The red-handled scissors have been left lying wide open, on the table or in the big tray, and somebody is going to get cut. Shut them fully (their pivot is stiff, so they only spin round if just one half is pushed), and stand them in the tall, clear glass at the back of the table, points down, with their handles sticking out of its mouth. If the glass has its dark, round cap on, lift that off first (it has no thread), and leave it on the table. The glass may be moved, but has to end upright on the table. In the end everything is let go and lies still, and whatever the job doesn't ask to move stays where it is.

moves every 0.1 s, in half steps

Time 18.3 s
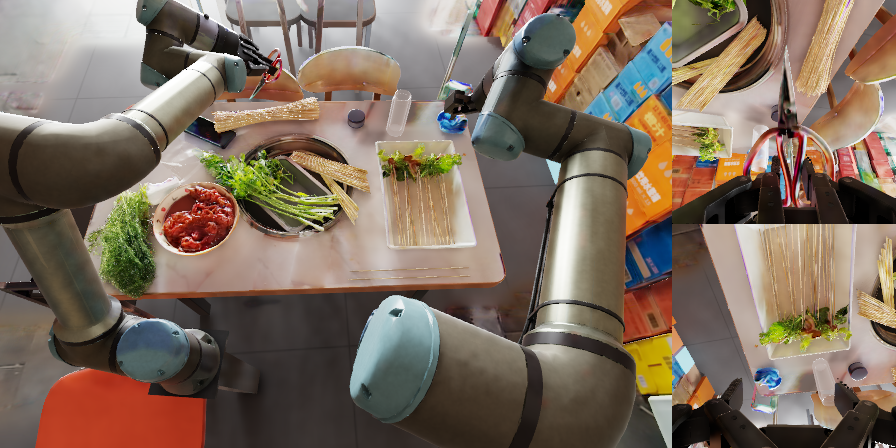C563 R580653396506591541401500515088 L466669456571565527469495595023

L649488514510486471490
L649490514511486470490
L649494514512486470490
L649494514514484471490
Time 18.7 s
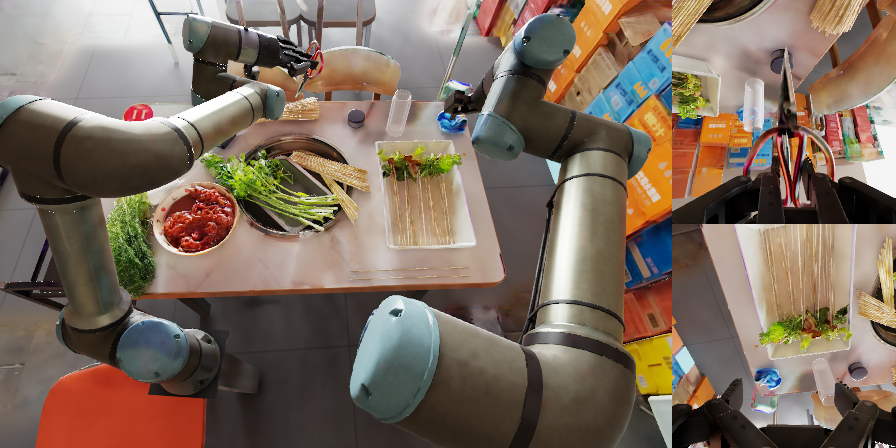C563 R580653396506591541401500515088 L494666459579547539459494591023

L649496514512486475490
L649498514512486477490
L651498514511490478490
L651500514510490480490
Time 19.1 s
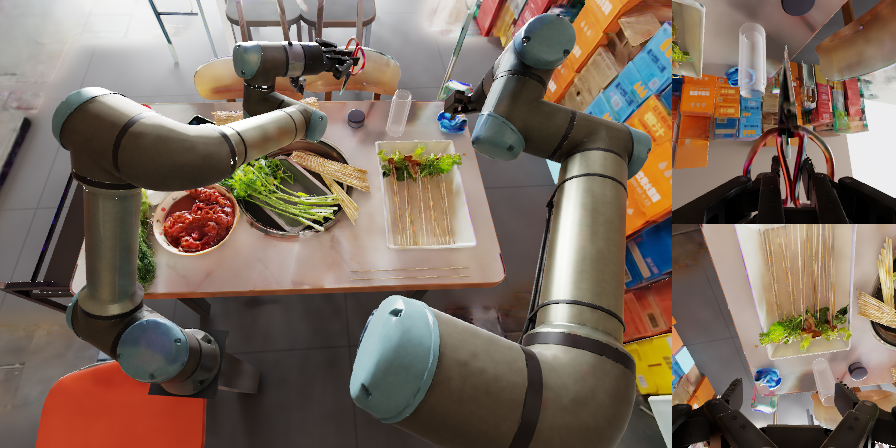C563 R580653396506591541401500515088 L521665462581532549451494587023

L652502513509494487490
L652506513507494490490
L637508512503498495490
L622510511
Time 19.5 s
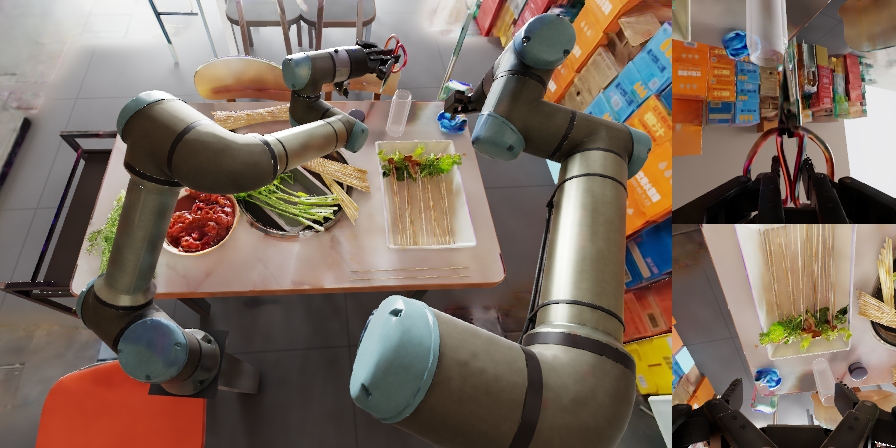C563 R580653396506591541401500515088 L548665464582524552448494585023

L586510507
L564510505
L530508503
L513506500
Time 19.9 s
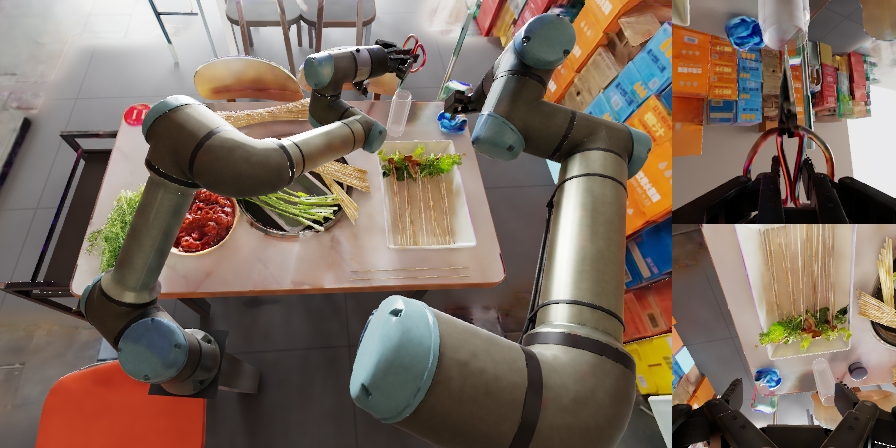C563 R580653396506591541401500515088 L558665465582524552448494585023

L501506498
L500506500
hold
hold
L500504500
L500504500
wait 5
L510502507
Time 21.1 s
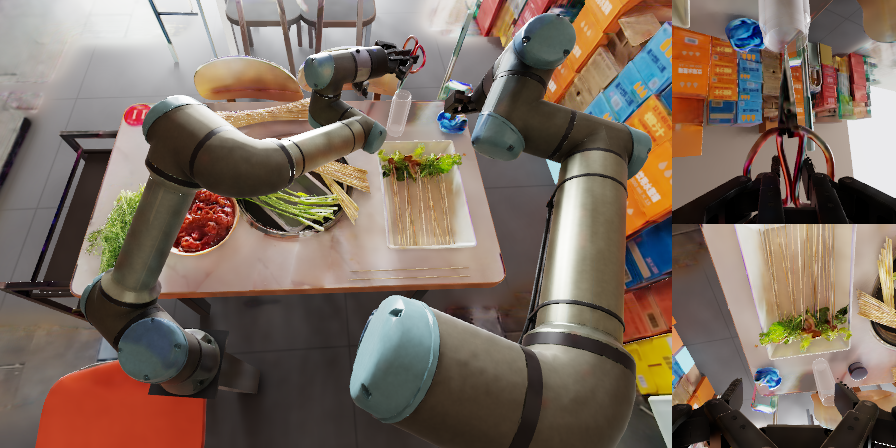C563 R580653396506591541401500515088 L558666465582525552448494585023

L518502513
L533512523503498499490
L540520527
L525544517
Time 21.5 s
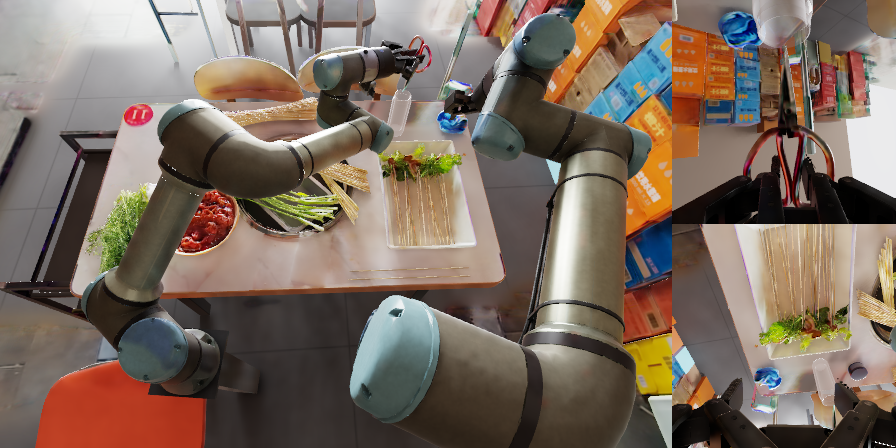C563 R580653396506591541401500515088 L563668468581524553447494585023

L501558503
L487570491
L484570492
L486566493
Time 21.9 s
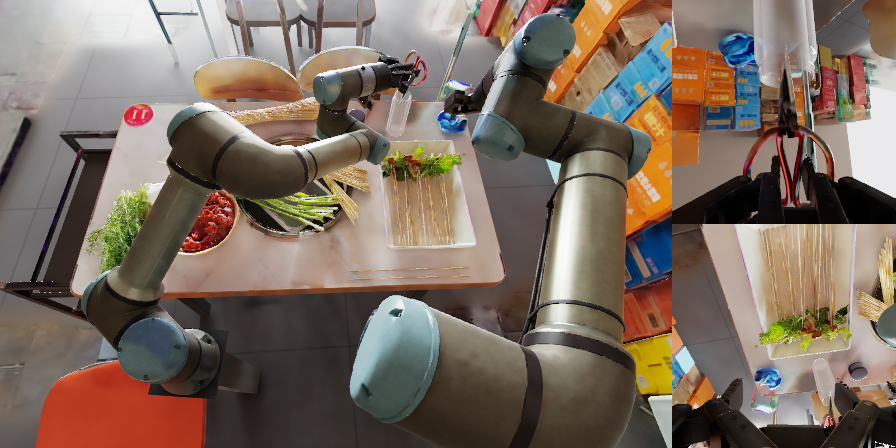C563 R580653396506591541401500515088 L563679468582524553447494585023

L486564493
L489550495
L491536496
L495518497
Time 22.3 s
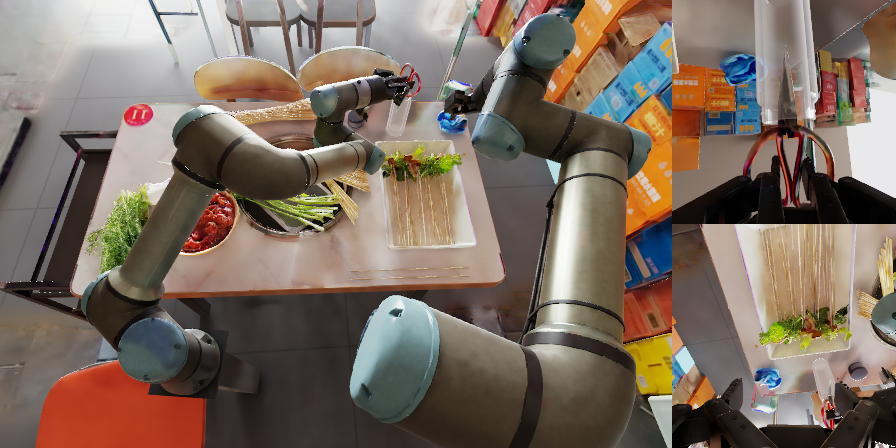C563 R580653396506591541401500515088 L560689467581524553447494585023

L496512498
L500506500
hold
hold
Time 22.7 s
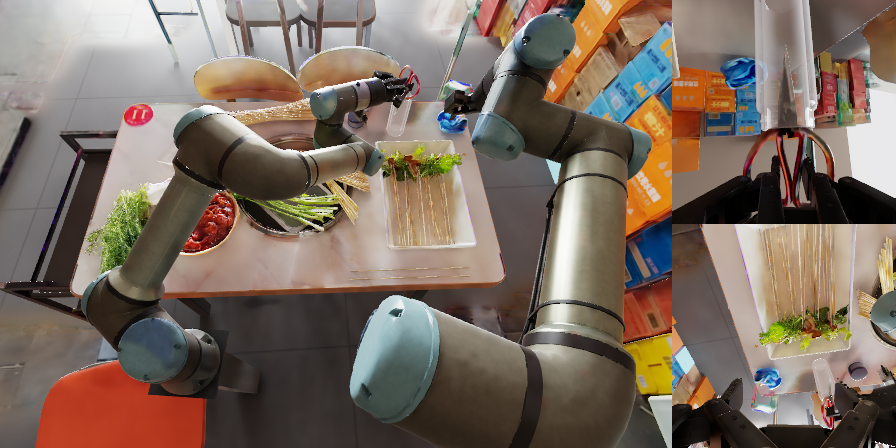C563 R580653396506591541401500515088 L560691467581524553447494585023

hold
hold
L499500502500500500514
L499500502500500500513
L500502500500500500513
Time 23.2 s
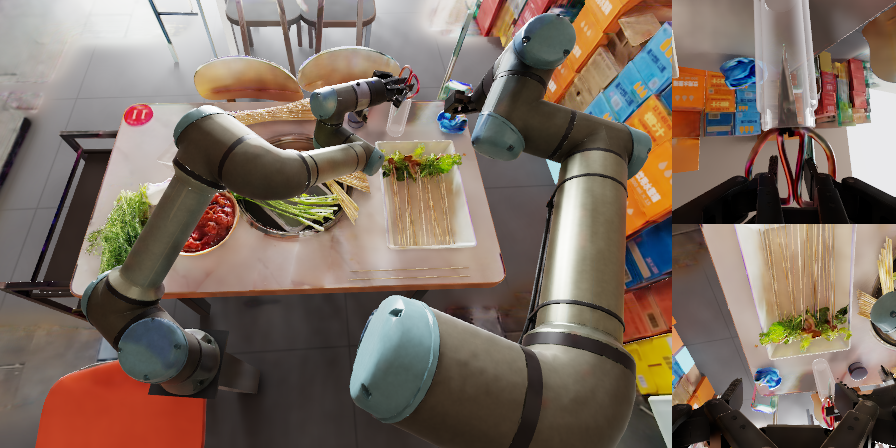C563 R580653396506591541401500515088 L560691467581524553447494585032

L500500500500500500508
L492498494
L485496490
L464486478
